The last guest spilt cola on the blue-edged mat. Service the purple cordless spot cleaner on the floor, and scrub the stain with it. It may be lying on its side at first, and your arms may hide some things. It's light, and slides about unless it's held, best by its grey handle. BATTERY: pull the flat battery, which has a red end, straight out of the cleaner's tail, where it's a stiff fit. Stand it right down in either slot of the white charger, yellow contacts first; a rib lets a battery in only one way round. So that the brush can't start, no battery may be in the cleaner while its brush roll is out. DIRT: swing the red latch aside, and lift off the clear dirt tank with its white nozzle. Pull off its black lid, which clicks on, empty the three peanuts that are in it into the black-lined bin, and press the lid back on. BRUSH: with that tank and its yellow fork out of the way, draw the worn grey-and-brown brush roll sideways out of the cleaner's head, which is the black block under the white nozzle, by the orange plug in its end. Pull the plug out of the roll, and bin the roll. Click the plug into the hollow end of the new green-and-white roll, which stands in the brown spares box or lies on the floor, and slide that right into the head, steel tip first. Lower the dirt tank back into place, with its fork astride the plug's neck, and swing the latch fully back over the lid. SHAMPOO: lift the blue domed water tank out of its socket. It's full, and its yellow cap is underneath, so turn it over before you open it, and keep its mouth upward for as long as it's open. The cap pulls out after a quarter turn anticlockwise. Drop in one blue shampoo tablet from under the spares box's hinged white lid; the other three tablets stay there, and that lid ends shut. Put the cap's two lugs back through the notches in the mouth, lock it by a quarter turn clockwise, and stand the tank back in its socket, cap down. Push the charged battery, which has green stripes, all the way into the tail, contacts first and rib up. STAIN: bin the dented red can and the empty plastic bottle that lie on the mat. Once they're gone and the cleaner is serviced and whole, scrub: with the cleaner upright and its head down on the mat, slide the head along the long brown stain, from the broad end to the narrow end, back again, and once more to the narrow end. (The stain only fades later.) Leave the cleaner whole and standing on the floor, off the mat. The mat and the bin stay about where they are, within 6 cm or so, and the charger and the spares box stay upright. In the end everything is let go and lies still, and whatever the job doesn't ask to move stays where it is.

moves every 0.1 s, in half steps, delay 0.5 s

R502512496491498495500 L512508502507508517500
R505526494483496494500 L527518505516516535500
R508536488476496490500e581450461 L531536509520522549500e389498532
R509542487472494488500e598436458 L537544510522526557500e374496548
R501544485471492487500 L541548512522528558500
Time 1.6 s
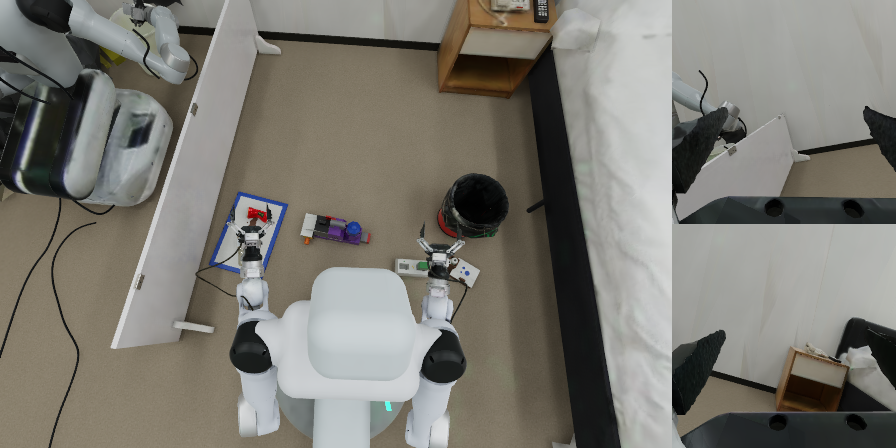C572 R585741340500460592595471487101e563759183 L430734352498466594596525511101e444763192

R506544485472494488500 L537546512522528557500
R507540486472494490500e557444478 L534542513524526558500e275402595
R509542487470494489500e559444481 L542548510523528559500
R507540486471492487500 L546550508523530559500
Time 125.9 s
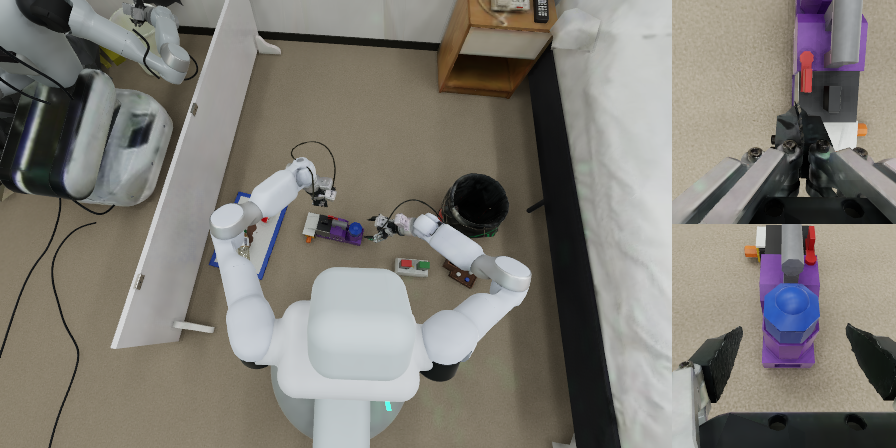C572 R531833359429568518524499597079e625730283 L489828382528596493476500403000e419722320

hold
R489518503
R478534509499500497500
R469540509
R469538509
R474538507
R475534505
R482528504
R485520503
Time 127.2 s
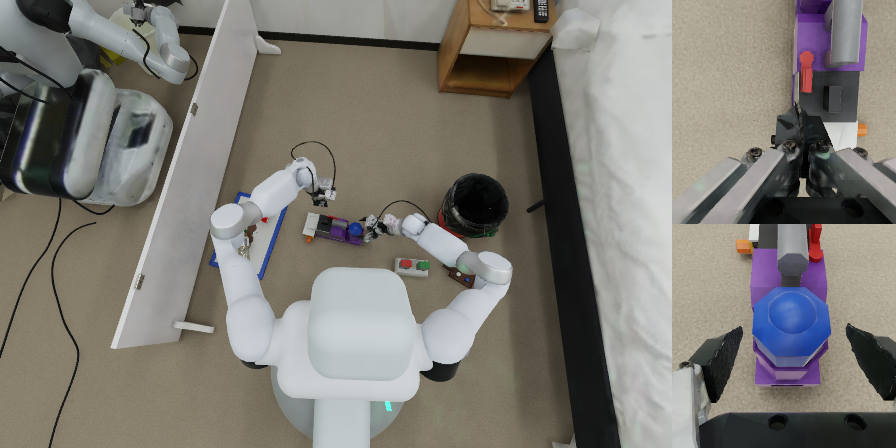C572 R522843362430569518525500597079e617737288 L489828382528596493476500403000e419722320

R503502499500500500460
R501502498500500500460
R501486498
R501472498
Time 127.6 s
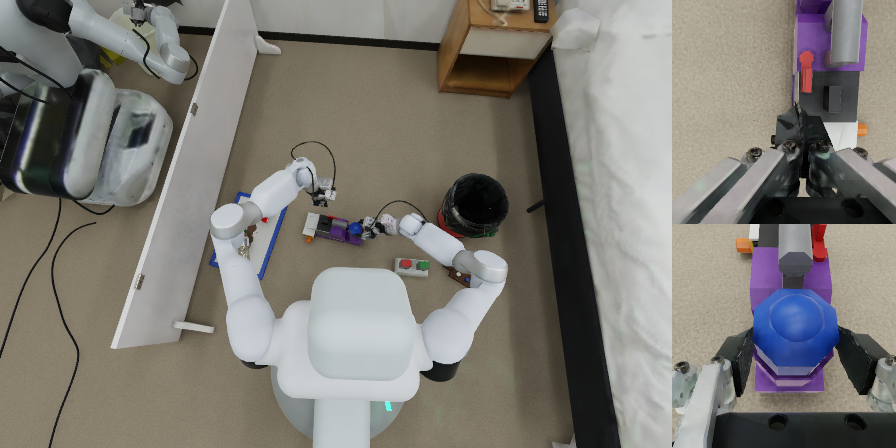C572 R520845362430569517524500597058e615738289 L489828382528596493476500403000e419722320

R500452500
R499442502
R498432504
R498426504e527480482
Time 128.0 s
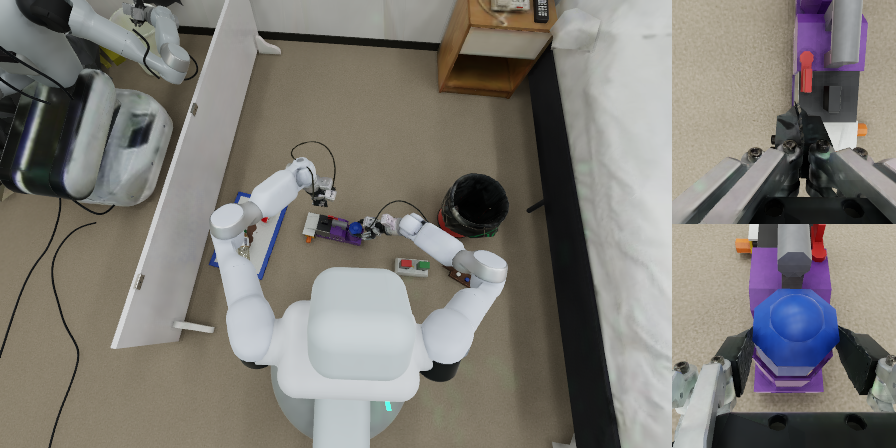C572 R521844362430569517524500597058e615738289 L489828382528596493476500403000e419722320

R496434503e523486482
R492444503
R494470499
R496484503
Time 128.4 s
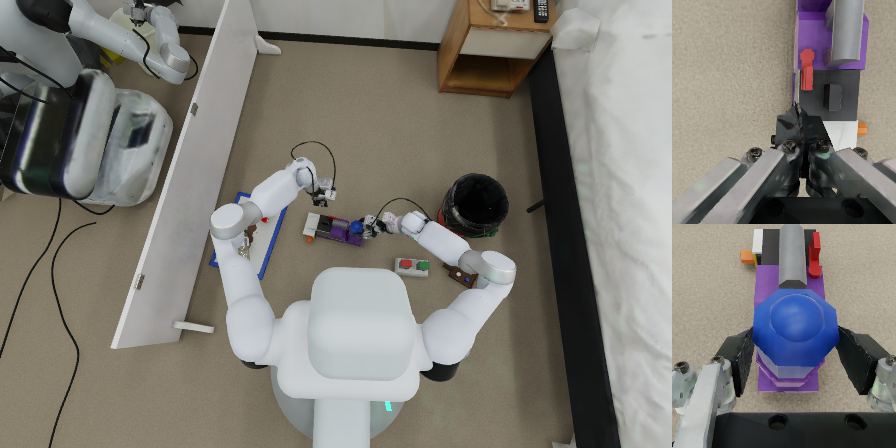C572 R521836361430569517525501597058e619734288 L489828382528596493476500403000e419722320

R497494501
R497496501
R497496501
hold
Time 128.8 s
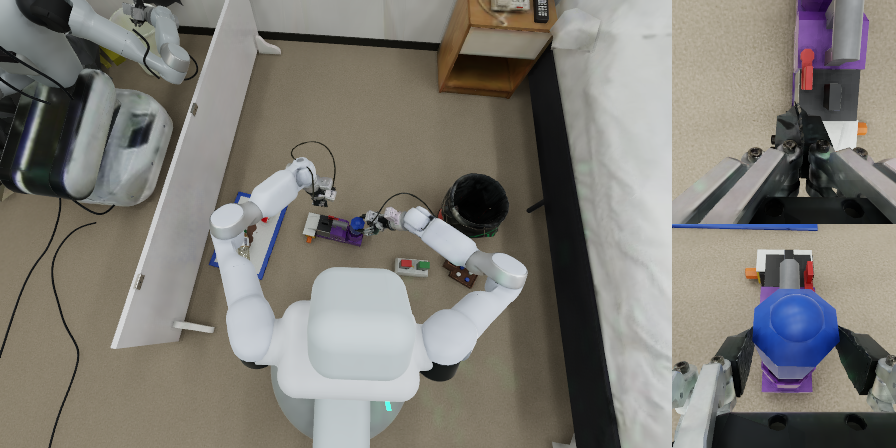C572 R521826361430569517525501597058e623730285 L489828382528596493476500403000e419722320

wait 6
R512500495515492492490 L518496491493486496500
R525502490528482485490 L536492483486472493500
R535502480537476481490 L555488472479462489500
R539502477542472479490 L568484465476456485500
R539500473543470477490 L571484462474454484500
R541500474545472478490 L569484462474454484500
R541500474545472478490 L570484464476452485540
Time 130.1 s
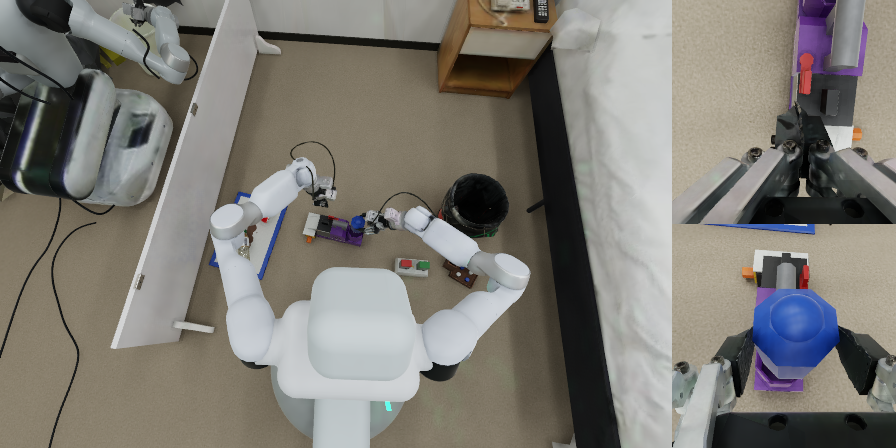C572 R523824362432570520520492598058e624729284 L490828381530595492484497401000e419723319

R542504470543472477490 L571482462473452486540
R540504467542470479490e525488452 L569484459473456486540
R542506467542470479490e523490451 L563486461474452489540e493438523
R544506471543472477490 L566486455472448490540e488472505
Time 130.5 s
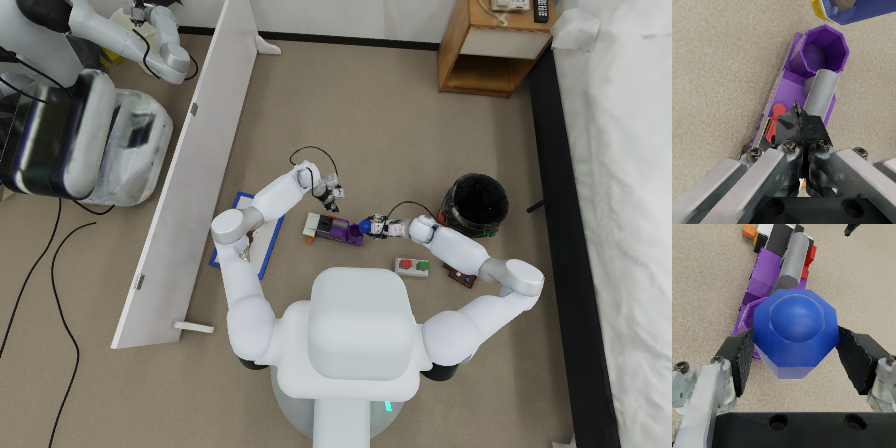C572 R532824359439573530497460591058e630723278 L503825374542590487516479403000e419728318

R544504471543472477490 L572486452471448487528
R545506469542472479490 L572484452472454485513
R547508470543474477490 L571484454472454485500e488532480
R547508470543474477490 L572480461474454484500e494522486
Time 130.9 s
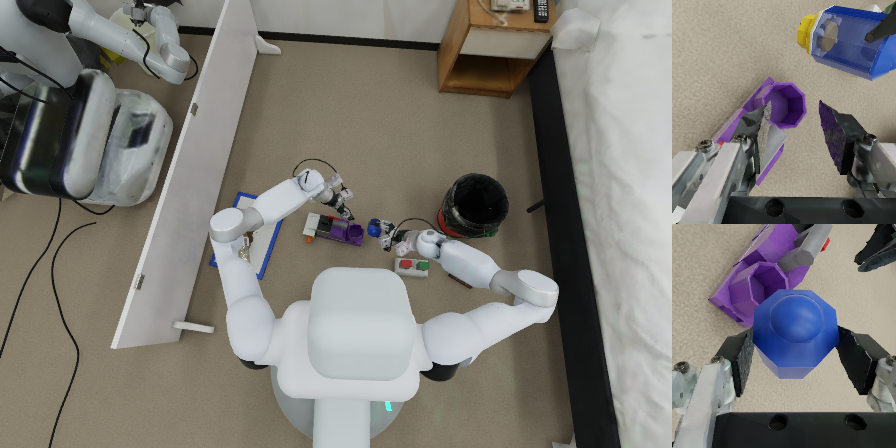C572 R541824355443571542470434569058e636719270 L518821367556582489543460419045e417725318

R545508469543472477490 L569482459476454485500
R550510474543472477490 L565484457475454487500
R551512475543474477490 L568480456473454486500
R542512479532480481490 L556482466480464487500
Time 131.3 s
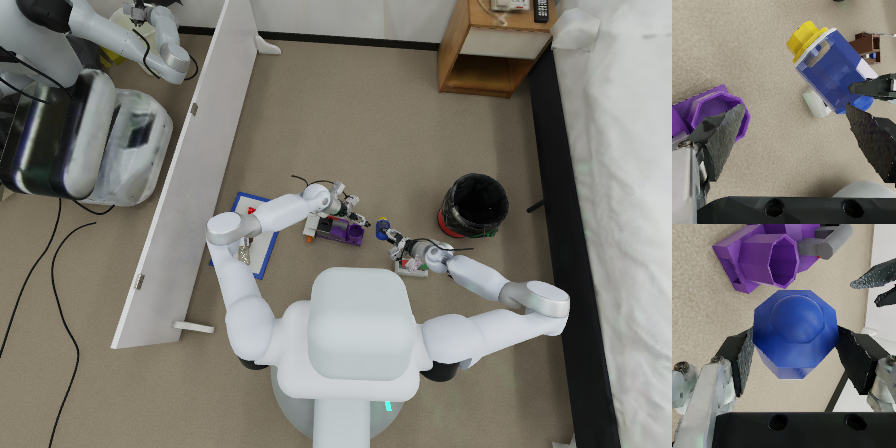C572 R550824351444563554447423535058e639715262 L532818359566575496564441451079e414728315

R532512483523486485490e502506483 L545488469485476490500
R517506493513492493490e500508487 L523492487494488495500
R509506496 L510494494
R503502499 L504496502
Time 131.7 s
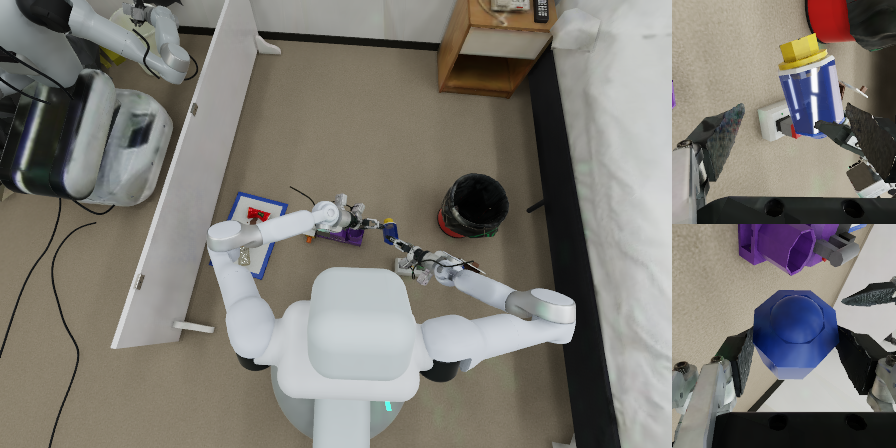C572 R558823346441552562431428496058e641714258 L545815353572568508569429487079e413734311

L501498503
L501498503
L501498503
hold
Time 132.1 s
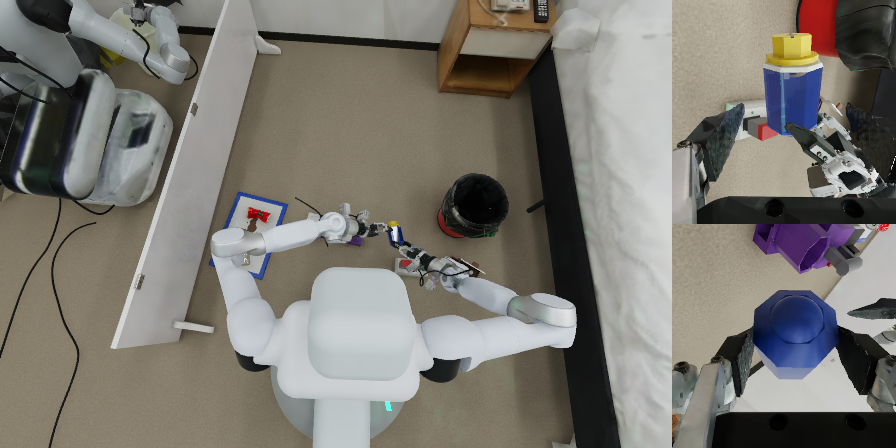C572 R563824344440548564427435480058e641714255 L552813348574565513566425504079e415740308

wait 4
L515514506498498499500
L528530510499496497500
L536536509
L531538509
L531534509
L529534508
L522528505
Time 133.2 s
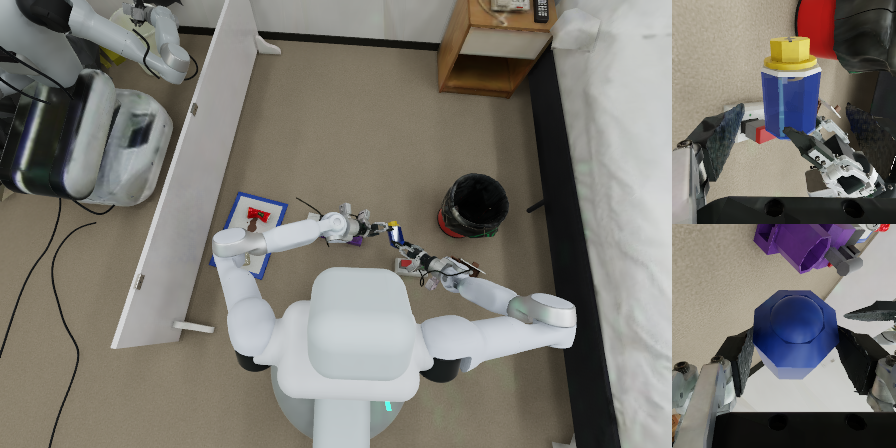C572 R563825344440548564427435480058e641714255 L554814349575564514565424504079e416741309

L516520504e522518496
L508512502499500502460e512514495
L503504499497498501460
L501500498500500500460
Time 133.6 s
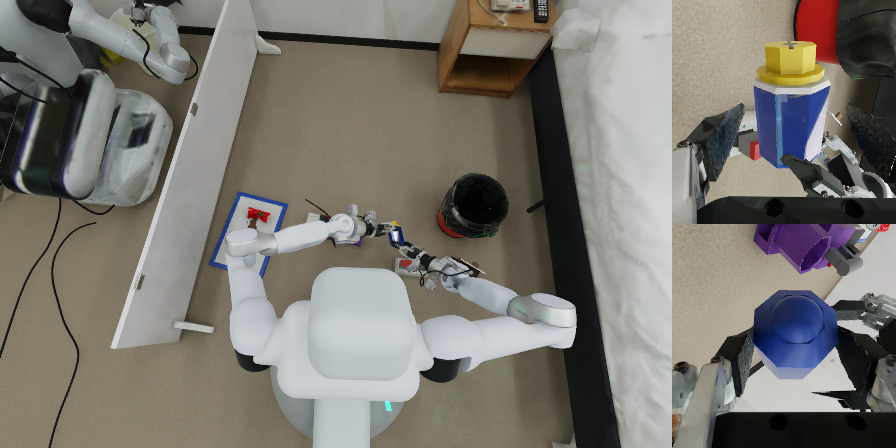C572 R563825344440548564427435480058e641714255 L561821351575564515564423505079e424745309

L501502498500500500460
L501500498500500500460
L501500498500500500460
hold
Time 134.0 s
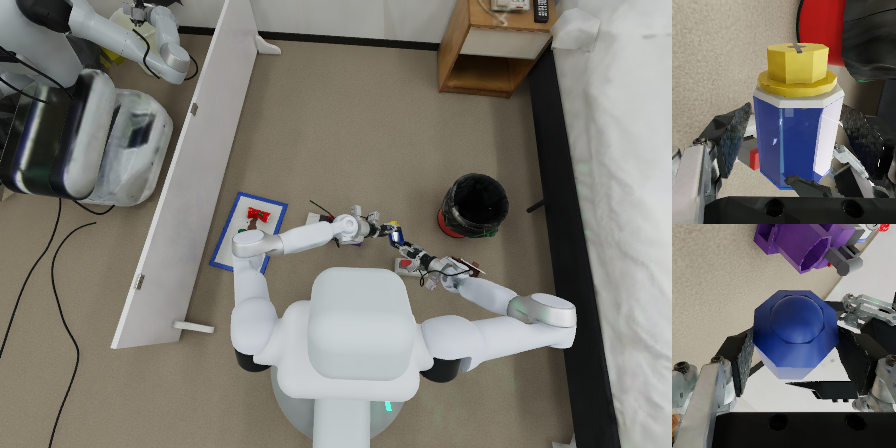C572 R563825344440548564427435480058e641714255 L564824352575564515564424505064e428747309

hold
hold
hold
R500500500500500500523
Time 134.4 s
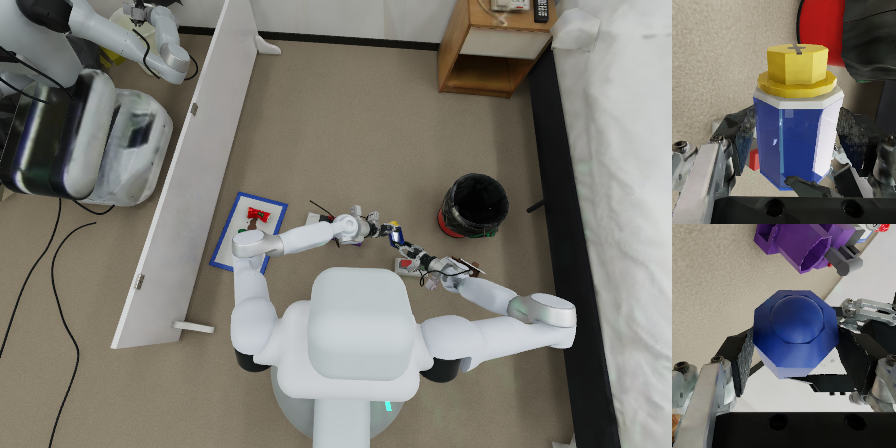C572 R563825344440548564426435480058e641714255 L564824352575564515564424505058e428747309

R502500501500500500523
R502500501500500500520
R501500498500500500506
hold
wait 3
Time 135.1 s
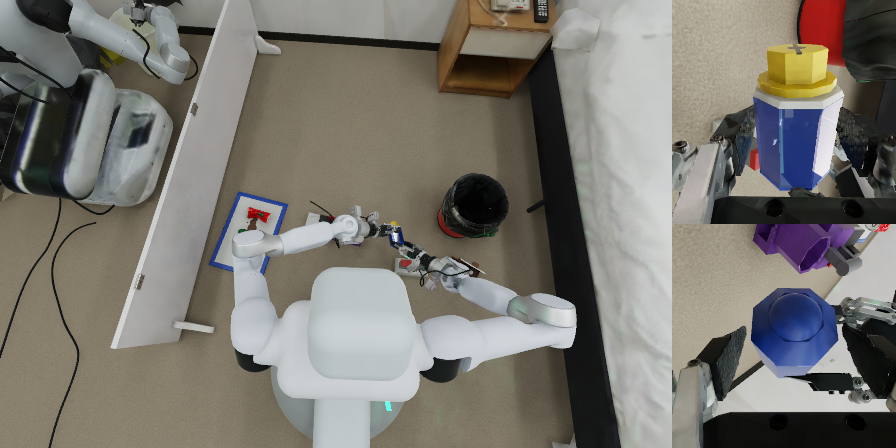C572 R563824344440548564427435480076e641714255 L564824352575564515565424506058e428747309

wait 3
R519486481
R538472461
R548466451
R543466448
R523476469484508501500
R506488488469516504500
R490476502462522508500 L508500493516506499490
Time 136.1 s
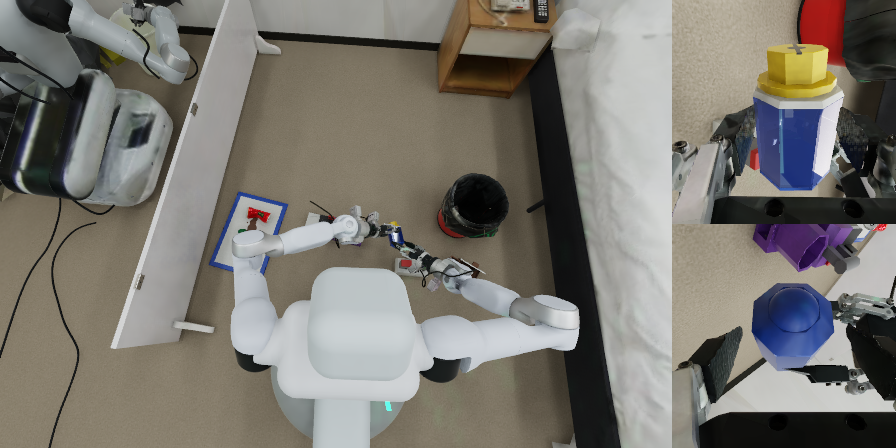C572 R566822342440548564427435479079e642712253 L564824351575564515565424506058e428748309

R496476503456528507500 L514498487533510497490
R494472503455532508500 L519500472543516495490
R493470505457534509500 L519502467550518494490
R494470503460536508476 L520500465554518496490e498522478
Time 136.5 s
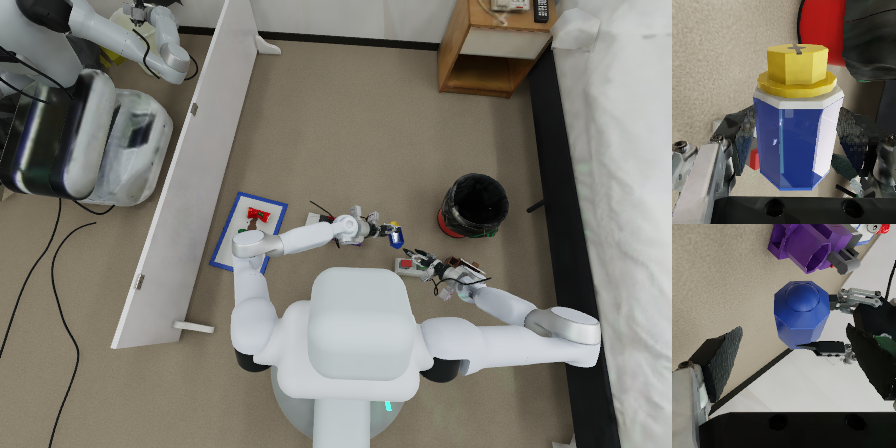C572 R574818333443554562426434489079e644702245 L564824351575564515565424506058e428748309

R495470504462538508476 L521502464554518496490e502524479
R495470502464538508483 L523500465553518494490
R496470503465540507500 L525502465552518495490
R500472504466544505500 L523502469552518495490
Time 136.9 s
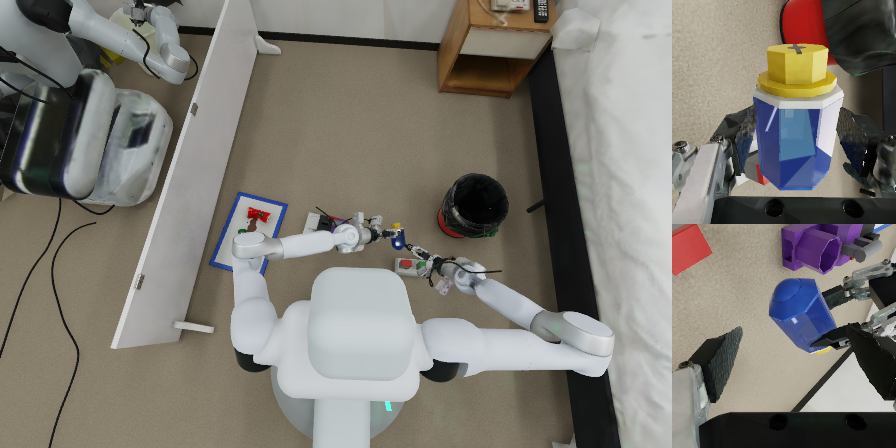C572 R575816333453571553431433529079e645697241 L567823349578557526562424480058e427749308

R496472507469544504500 L523502469554518496490
R495472506470544502500 L520506470554516496490e522528480
R495472504470546502500 L520506470554516496490e524532474
R495474504472546501500 L517508475554516496490
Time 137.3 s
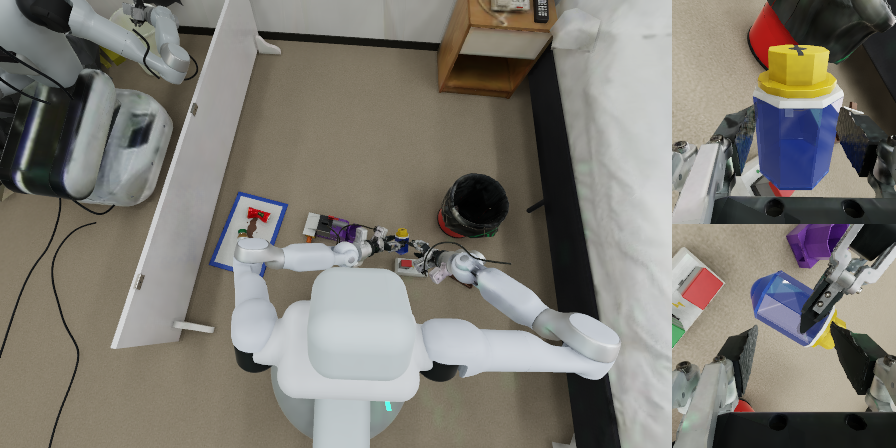C572 R576812332464583542449445566056e645695240 L572823343584541535554438443058e428752304

R499476506472546497500 L519504481554516496490
R497476505473546495500e491540543 L513508484544512498490
R498474508474548493500e491526547 L508508488532508499490e513528471
R506480505476540503500 L502506496516504499490e498528465
